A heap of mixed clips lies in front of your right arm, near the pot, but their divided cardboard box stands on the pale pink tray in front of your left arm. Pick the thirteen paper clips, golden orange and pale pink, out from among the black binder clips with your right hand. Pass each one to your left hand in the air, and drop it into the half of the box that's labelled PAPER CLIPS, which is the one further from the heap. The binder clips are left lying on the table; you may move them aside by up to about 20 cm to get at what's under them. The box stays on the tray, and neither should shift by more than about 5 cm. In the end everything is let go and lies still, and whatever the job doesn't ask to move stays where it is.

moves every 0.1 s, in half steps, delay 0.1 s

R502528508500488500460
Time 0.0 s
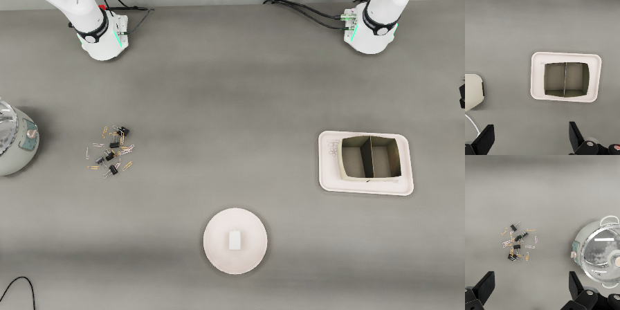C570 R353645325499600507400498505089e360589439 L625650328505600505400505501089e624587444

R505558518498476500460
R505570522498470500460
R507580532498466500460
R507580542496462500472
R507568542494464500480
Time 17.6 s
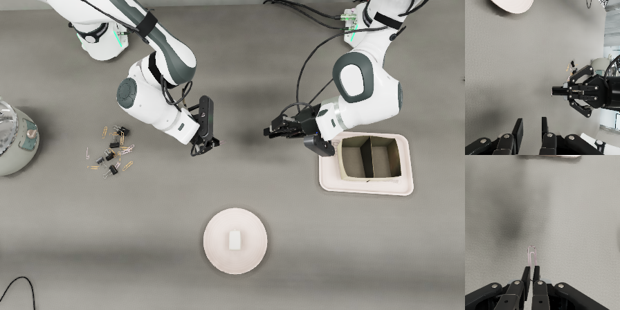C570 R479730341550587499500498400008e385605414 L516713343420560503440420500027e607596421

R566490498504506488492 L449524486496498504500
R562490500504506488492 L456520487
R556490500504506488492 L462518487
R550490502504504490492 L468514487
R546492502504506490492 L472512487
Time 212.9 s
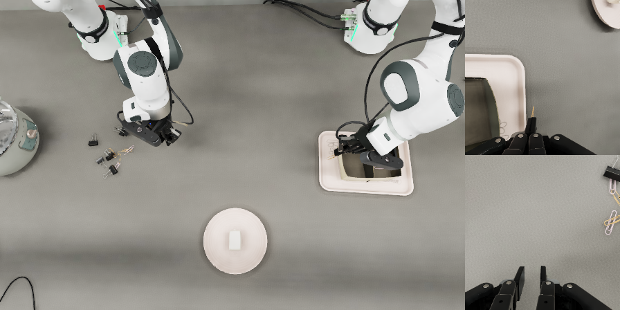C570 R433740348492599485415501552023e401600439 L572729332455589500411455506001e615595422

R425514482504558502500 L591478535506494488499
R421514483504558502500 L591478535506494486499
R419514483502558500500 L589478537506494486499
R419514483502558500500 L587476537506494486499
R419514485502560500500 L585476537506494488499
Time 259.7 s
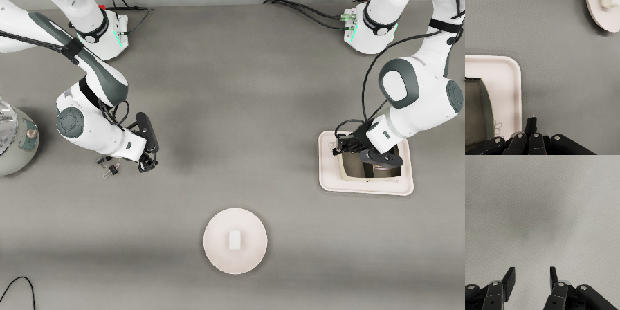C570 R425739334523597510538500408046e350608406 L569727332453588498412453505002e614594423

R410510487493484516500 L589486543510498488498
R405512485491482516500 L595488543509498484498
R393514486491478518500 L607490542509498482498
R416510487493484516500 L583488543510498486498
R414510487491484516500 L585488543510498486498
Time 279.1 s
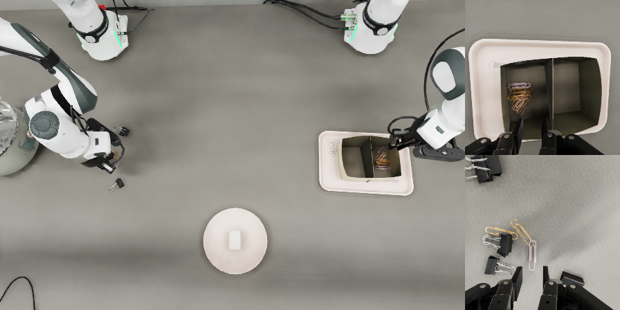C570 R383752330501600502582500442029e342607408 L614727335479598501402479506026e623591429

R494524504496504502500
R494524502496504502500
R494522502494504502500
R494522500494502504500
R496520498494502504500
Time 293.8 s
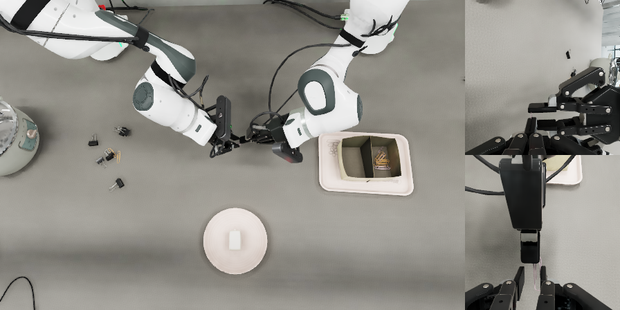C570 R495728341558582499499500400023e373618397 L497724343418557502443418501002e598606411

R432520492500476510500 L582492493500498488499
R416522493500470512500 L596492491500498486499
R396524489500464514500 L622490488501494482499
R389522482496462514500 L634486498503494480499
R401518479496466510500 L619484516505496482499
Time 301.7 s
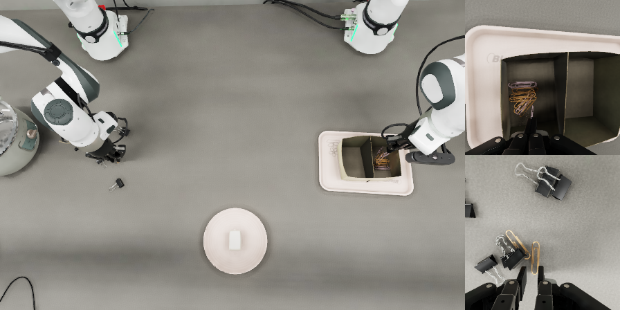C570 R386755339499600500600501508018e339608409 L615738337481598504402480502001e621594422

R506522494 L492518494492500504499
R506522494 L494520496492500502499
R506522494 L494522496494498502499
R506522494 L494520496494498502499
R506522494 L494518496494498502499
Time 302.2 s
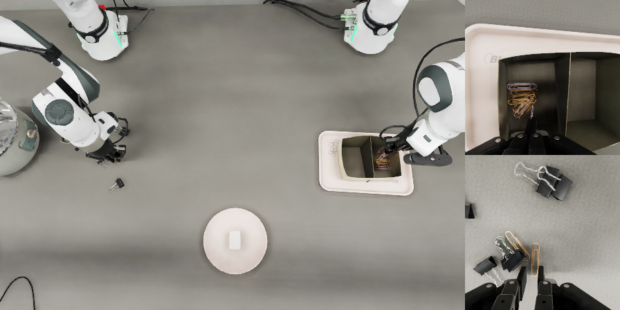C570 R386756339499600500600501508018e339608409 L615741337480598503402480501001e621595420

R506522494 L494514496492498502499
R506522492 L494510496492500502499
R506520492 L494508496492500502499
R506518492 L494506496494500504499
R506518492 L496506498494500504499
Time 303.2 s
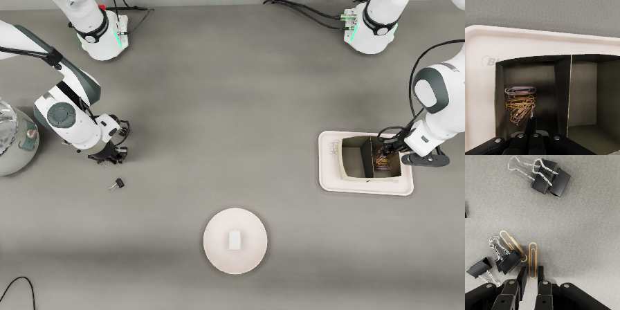C570 R387759338500600500600500506018e338610407 L614743336479598501402479501001e620596419

R500500500 L500500500
L500500500
hold
hold
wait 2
R498500504500500500492 L500500500500500500525
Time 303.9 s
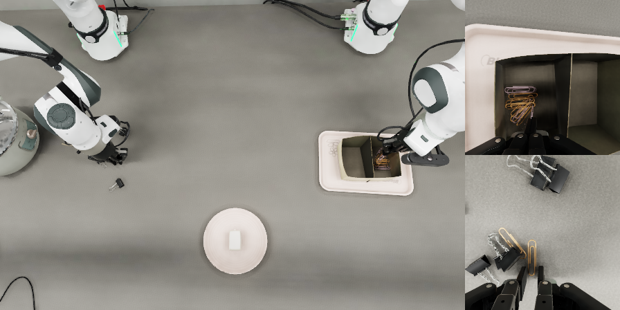C570 R387759337500600499600500506018e338611407 L614744336479598501402479501001e620596419

R498500504500500500492 L500500500500500500525
R498500504500500500492 L500500500500500500525
R498500504 L500500500500500500513
R498500504
R498500504
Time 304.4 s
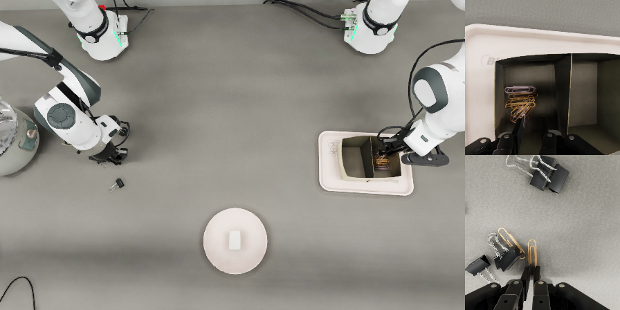C570 R387759337500600499600500506010e338611407 L614744336479598501402479501027e620596419

R498500504
R498500504
R498500504
R498500504
R498500504
R498494504500500500490 L500486500
R498490504500500500490 L500474500
R498474504500500500491 L500446500
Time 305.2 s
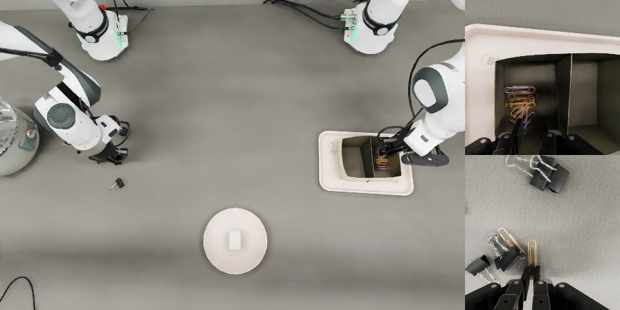C570 R387759337500600499600500506009e338610407 L614744336479598501402479501027e621596419

R498456504500500500492 L500420500
R498432504500500500492 L500398502
R494412506502500502492 L500384508
R488422508 L504408512
R484442513 L506436514
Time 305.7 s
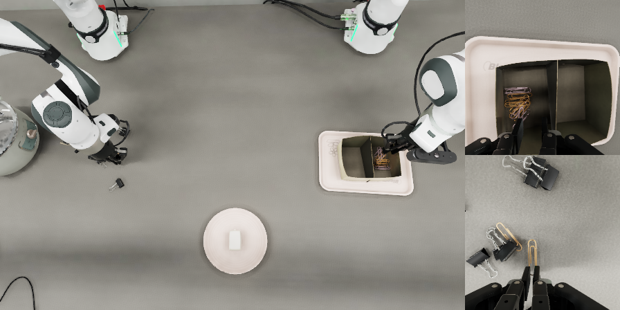C570 R389753336502600499600498505008e338609409 L613733334478598499402478503027e622593425

R485464519 L509466516506498498500
R489478522 L511484518508498496500
R489482522 L511490518508498496500
R489482518 L511490516506496496500
R490484510 L508488512504496498500
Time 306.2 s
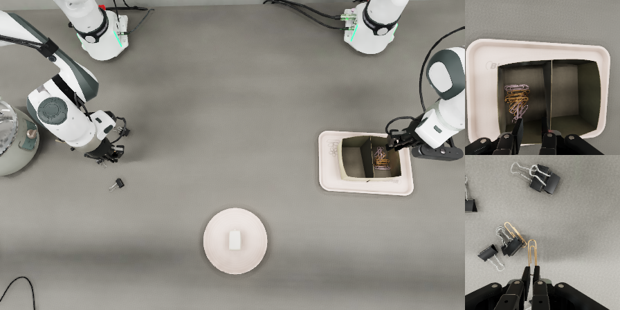C570 R388749337501600500600499506008e339606412 L614728335478598499402478503027e623591429

R494488506 L502488508
R498494502 L498488504
L496492502
R504502496 L494496502
R504504496 L496502502
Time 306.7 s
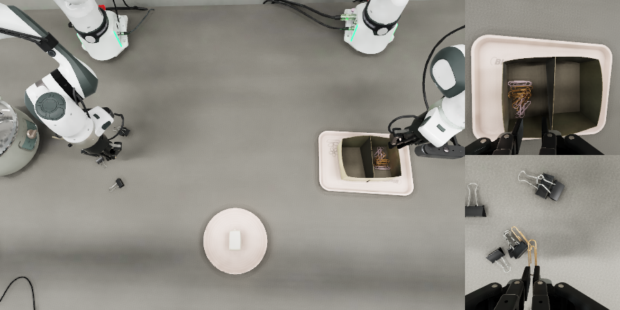C570 R386747338499600500600501506008e340603415 L615727336479598500402479501027e623591430

R504504496 L498504502
R504504496 L500504500
R504504496
R504504496
R504504496
R504504496
R504504496
R504504496
R504504496
R532498497504512498492 L470498499500500506500
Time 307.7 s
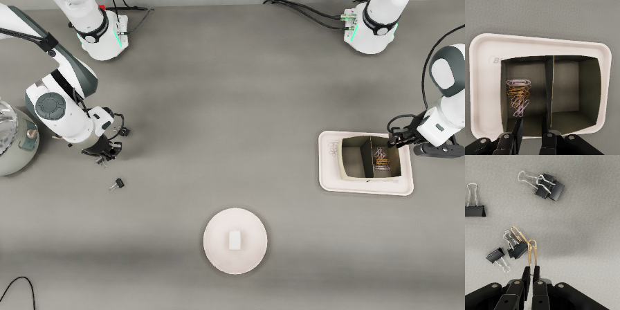C570 R386747338499600500600501506008e340603415 L614727336479598501402479501027e623591431

R560492498508526498492 L440494500500500512500
R570488500510530500492 L428494502500500514500
R584484501512536502492 L408490503501500520500
R590480501514540502492 L400488505501500522500
R578482501512536502492 L410488505501502522500
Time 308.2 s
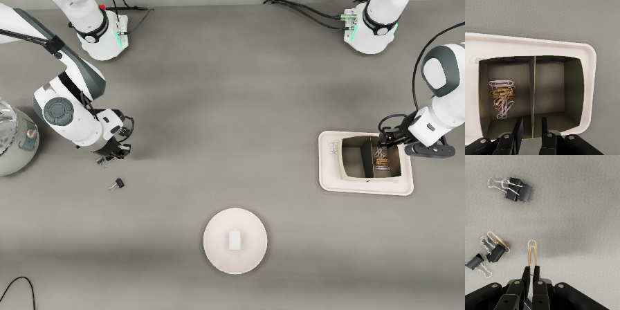C570 R394746338502600504600499495008e342605412 L607726336475597501403475501027e622591431

R580482499514538500492 L408486507499504522500
R584484501514540500492 L404486507499504524500
R576486501512538500492 L412486507499504522500
R582484501514540498492 L406486507501504524500
R584484501514542498492 L402484507501504524500
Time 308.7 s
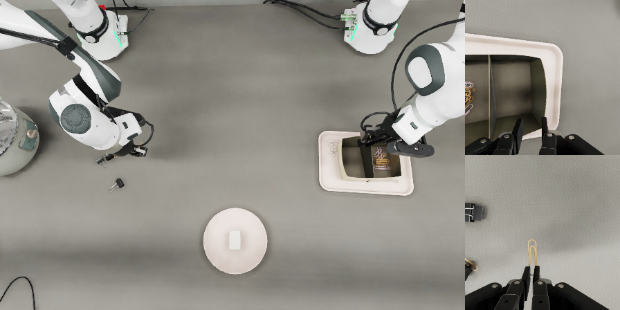C570 R411742339505599513596499470008e348607407 L589725337464593500407464500027e619591431

R576484499512538498492 L410486505501504524500
R580484499512538498492 L406486503499504524500
R584484501514542498492 L402484501499504526500
R576484501512538498492 L410486499501504524500
R580484499512538496492 L404488497501504524500
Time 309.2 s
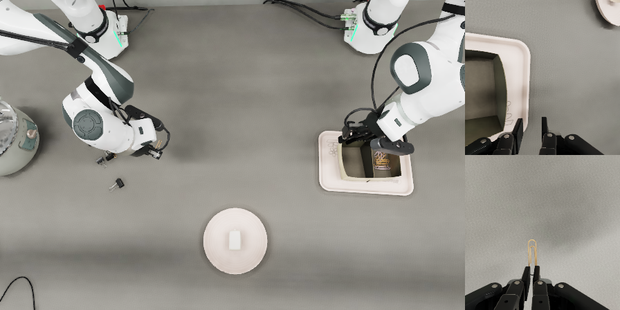C570 R427739340513597519586498449008e351610403 L574723340453588500412453500027e618591431

R582484499512540496492 L398488495501504524500
R574486500512538496492 L406492493499504522500
R580484499512540496492 L402496491501504524500
R586484499512542494492 L398498489501504526500
R578484497510538494492 L406500487501504524500
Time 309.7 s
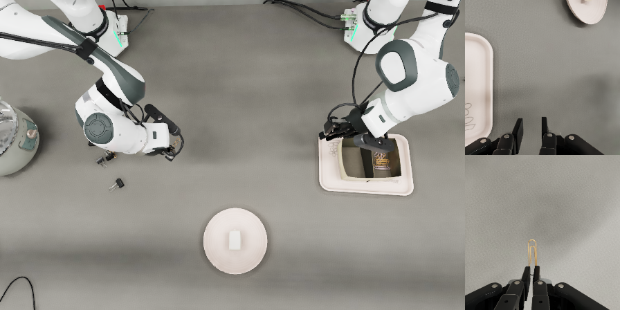C570 R441737340522595522573499432008e355612400 L558719341443582500418443500027e615591432

R584484495508540492492 L400502487501504524500
R588484495508542492492 L396500487501502524500
R580484497506540492492 L402500487501502524500
R584484499508540490492 L398500489499504524500
R588482499508542490492 L396500487499504526500
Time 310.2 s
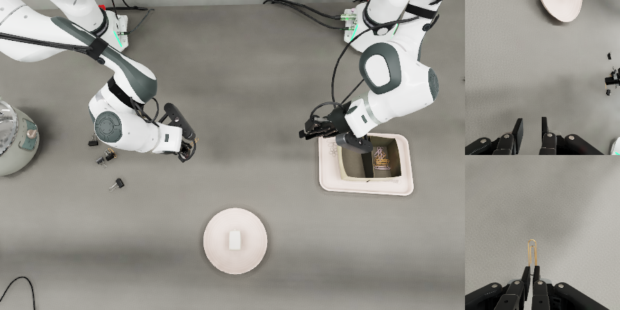C570 R455734340532592522557500418008e358614399 L544718342435576500424435500027e613592429

R580484497506538490492 L404500487499502524500
R586482499506540490492 L398500487501502524500
R590482499506542488492 L394500488501502524500
R582484499506538490492 L402500487499502524500
R584486501506540490492 L398504487499502524500
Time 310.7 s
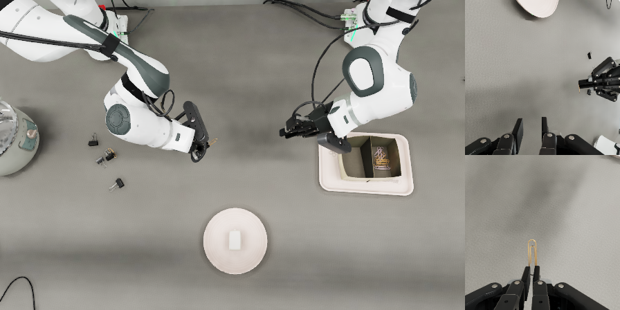C570 R471731340544588516535499406008e362615397 L528716343427568501432427500027e609594425

R580486501504538490492 L400510487499502522500
R574488500504538490492 L403512485499502520500
R550494500502528494492 L425512482501502516500
R540498501502524496492 L435518480498500512500
R534498499502522496492 L445522480498500510500
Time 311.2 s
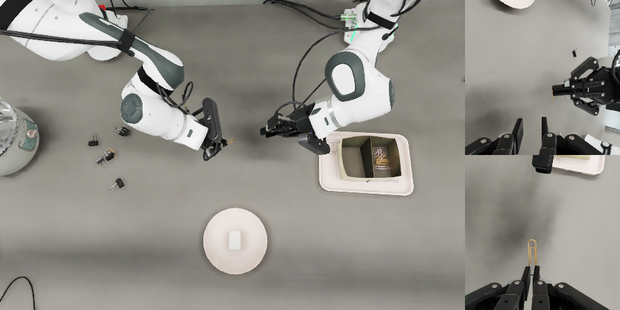C570 R485729341553585508516500401008e368617397 L514716344421562502438421500027e605597421

R532496499500522496492 L447524482498500510500
R532496499500520496492 L451526482498498508500
R528498501500518498492 L455524481498498508500
R524498503500516498492 L457522479496498506500
R520498501500514498492 L459522479496498506500
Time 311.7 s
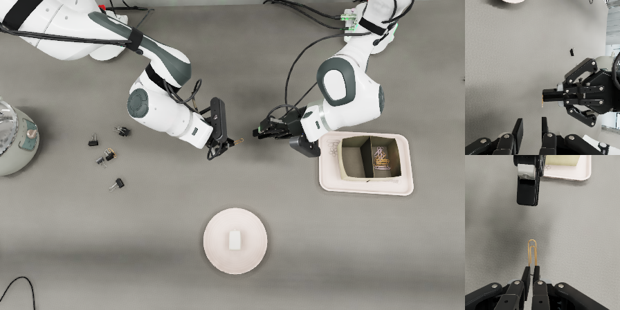C570 R491728340556583504507500400008e371617397 L509719345420560503440420500027e603599418

R520496501500514498492 L461520481496498506500
R520496501500514498492 L461520481496498506500
R514496502500512498492 L467518481496496506500
R510498502500510500492 L471516481496496506500
R506498502500508500492 L475514483498498506500
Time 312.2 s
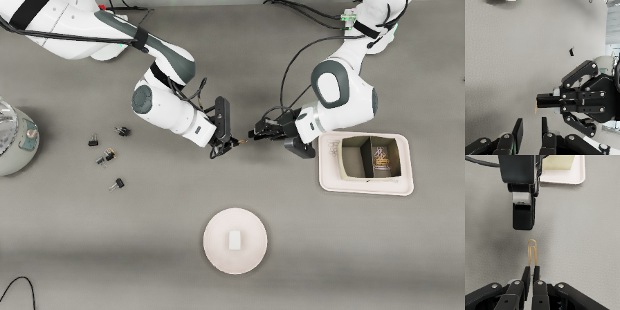C570 R494728340557582501502500400008e373618397 L506720344420560503440420501027e601601416

R502498500500506500492 L479512483498498506500
R502498500500506500492 L479510483498498506500
R502498502 L479510483498498504500
R502498502 L481510485
R502500504 L488508488
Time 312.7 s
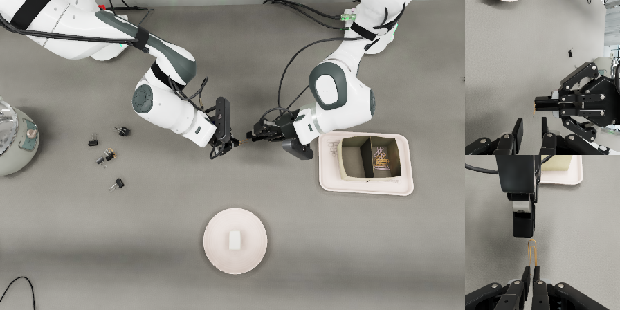C570 R494728340558582500500500400008e373618397 L504721343419559502441419501027e601602415

L496504492
R496500502 L502500494
R494498500 L504496498
R494498500 L506494500
R496496500 L504494504
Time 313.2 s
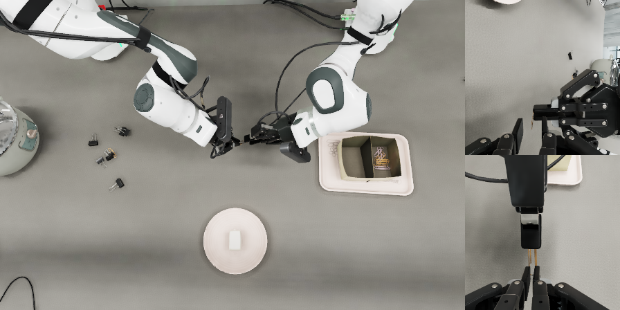C570 R495728340558582500499501400008e374618397 L502722342419558502442419501027e600604413

R496496500 L502496504
R496496500 L502496506
R496496500 L502496506
R496496500 L502496504
R496498502 L504496504
R496498502 L504496504
L504496504
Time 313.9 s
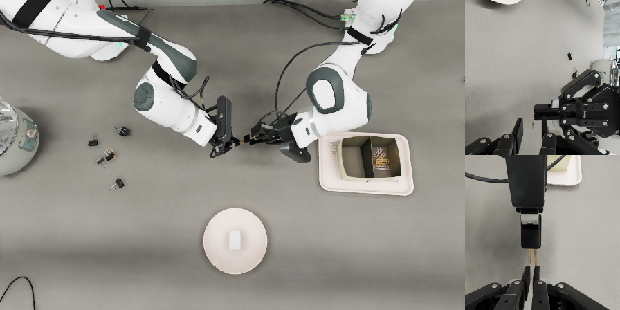C570 R495728340558582499499500400008e374617397 L502722342418558502442418501027e600603413

L504496504
L504496504
L504498504
L504498504
L504500504
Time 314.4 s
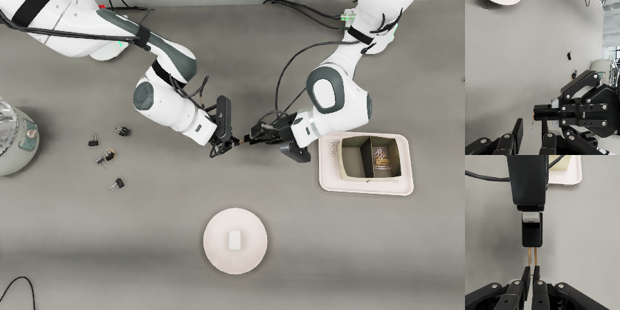C570 R494728341557582499499500400008e374617397 L502722342418558501442418501027e600603413

L502500504
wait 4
L492504498
L484508501
L480512501500500502500
L474514499
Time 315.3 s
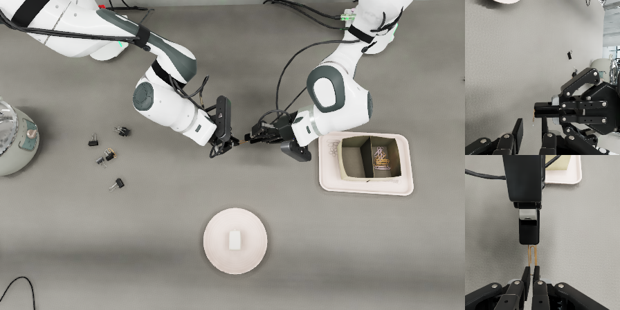C570 R494728341557582499499500400008e374617397 L503722342419558502442418501027e600603414

L474516497
L476518495
L478518493498498500474
L480518493498498500474
L482518493498498500475
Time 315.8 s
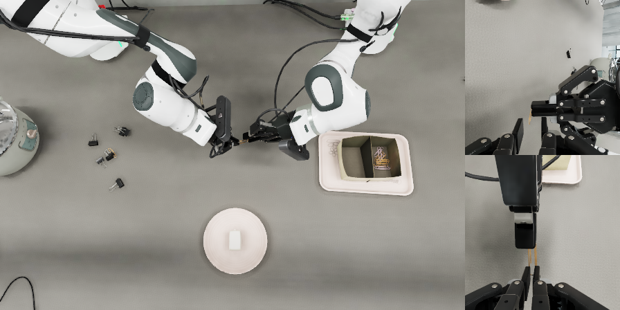C570 R494728341557582499499500400008e374617397 L501721343418558502442418501018e600603414

L482518493500500502490
L480514493
L480512493
R504500500 L482512493
R508498500 L486510492
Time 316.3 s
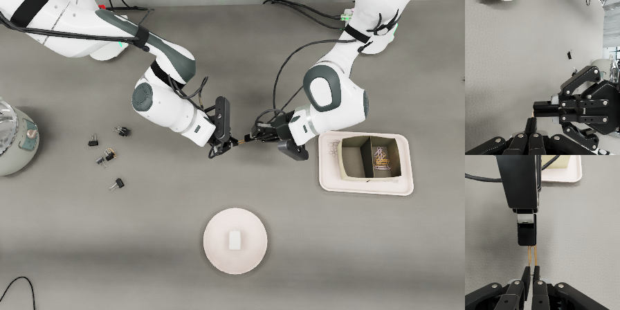C570 R493728340557582500498501400008e373617397 L501723343418558501442418501001e599603413

R512496502 L490508494
R516494503 L494504496
R518492505 L496502498
R518492505498498498515
R518492505498498498515
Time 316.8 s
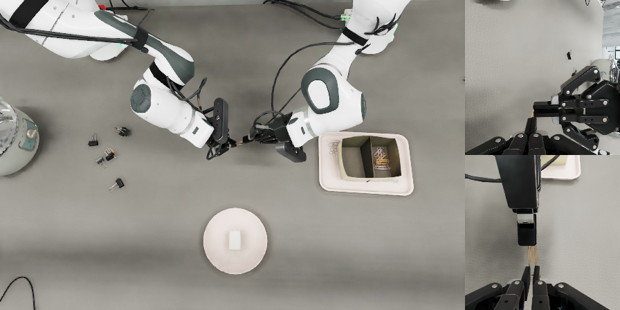C570 R492729340557582500498501400008e373617397 L499723342418557501443418501001e599605412

R512496506498498498515 L504498498
R500504500498498498506 L514492500
R454518494500508506500 L548488496500498494499
R418526495500514510500 L578486491498498488499
R390532498501520516500 L604486493499498484499
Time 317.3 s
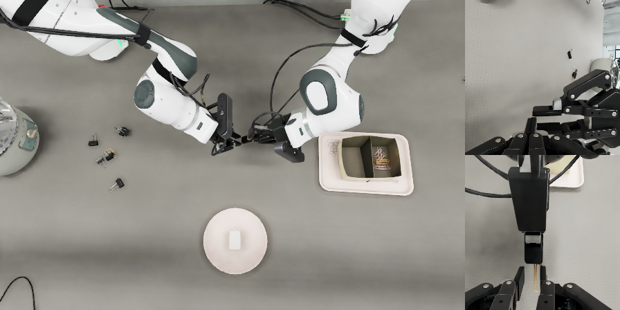C570 R496727342558581500499500400023e374617398 L499725343418557502443418501001e598605411

R390530502501518516500 L602484499499500484499
R378526502501522518500 L610480510501500482499
R372522502501524520500 L615476518503500480499
R362524503503526520500 L623476524505500478499
R380520500503522518500 L607474524505498482499
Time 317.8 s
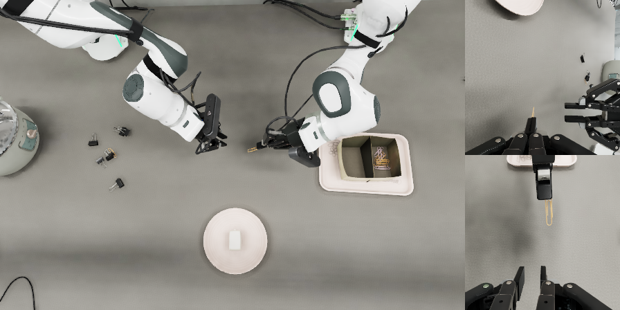C570 R483730343552585495490500400023e371611402 L512727338423564500436423503001e601603413

R378520500503524518500 L609476524505498482499
R374520500503526518500 L613478526505498482499
R366522502503528518500 L623480526505498480499
R384518502503524516500 L607478526505498482499
R380516504503524516500 L609476526505498482499
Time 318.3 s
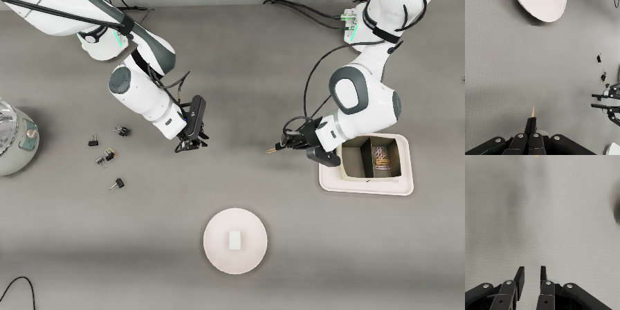C570 R467733344544589491480500402023e369605409 L527727337430571500429430503001e605600416

R376516504505526516500 L611476528505498482499
R366518504505528516500 L619478528505498480499
R384516502502524514500 L603478531505498484499
R382514504504524514477 L605478531505496484499
R380514506505526516477 L609478532505498482499
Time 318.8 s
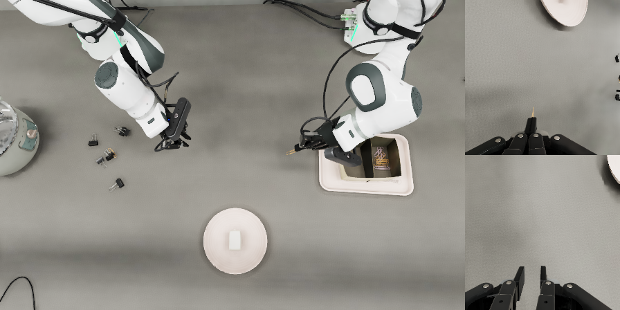C570 R452735346536593489470500405023e368600415 L541727336437577500423437504001e608597419

R370516508507528516477 L619478532505498480499
R386512508504524514493 L601476531505496484499
R384512510507524516500 L603476533505496484499
R380512512507524516500 L605478535505496482499
R370514512509526518500 L615480534505496480499
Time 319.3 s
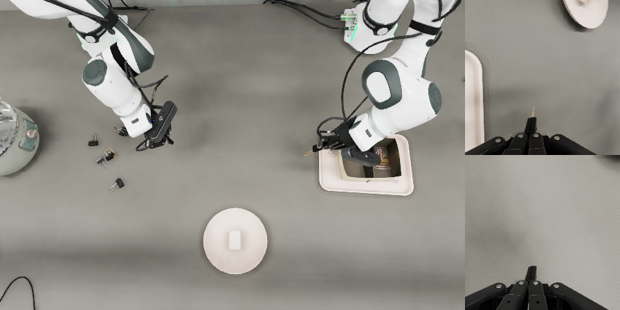C570 R437738346529595487459500409001e367597420 L555728335444583499417445504001e612595422

R388510512506522514500 L599478533505496484499
R386510514508522514500 L601478533505496484499
R384510516508524514500 L605478535505496484499
R372514516511526516500 L613480536505496482499
R388510514508522514500 L595478537506496486499
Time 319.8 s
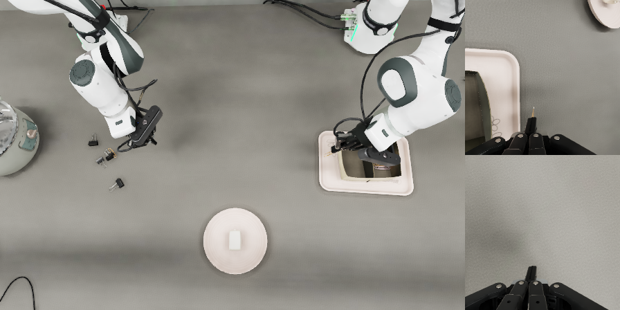C570 R422740348521597488450500414001e367595424 L570728334453588499412453504001e614594424

R386510516508522514500 L597478537505496484499
R385510518509524516500 L601478539505496484499
R373512518511524516500 L611478538505494482499
R391510518508520514500 L593478539506494486499
R389510518508520514500 L595478539505494484499
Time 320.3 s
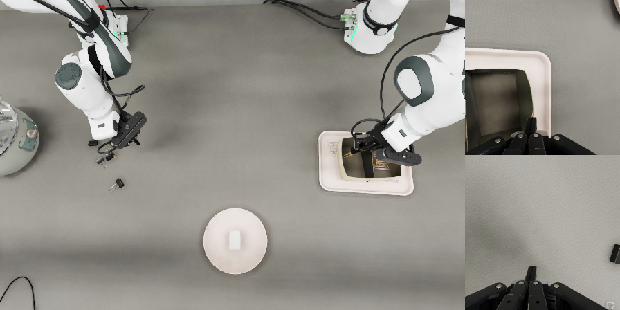C570 R407743349514599491439501420001e365594426 L585729333461592499408461504001e617593425

R385512520509520516500 L597478539505494482499
R377514522511522516500 L603478539505494482499
R391510520508520514500 L589478539506494486499
R401512519508518512500 L583478539506494488499
R413512519508516512500 L573480542506494488499
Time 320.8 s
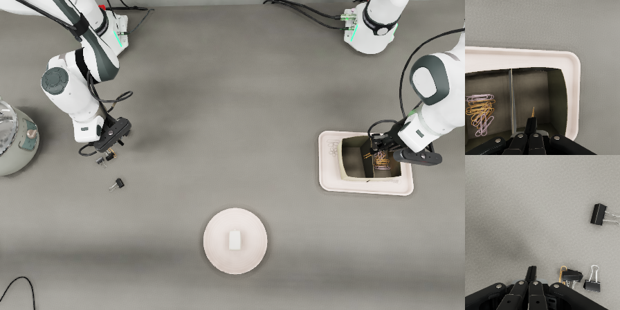C570 R392745350507600495432501427001e363593427 L599729332470595499405470504001e620592426

R419514521508514510500 L567480542506496488499
R427514518506512510500 L561478542506496490499
R433514518506510508500 L553478540506494492499
R439514518506510508500 L549476540504494492499
R445514518506510506500 L545476541504494492499
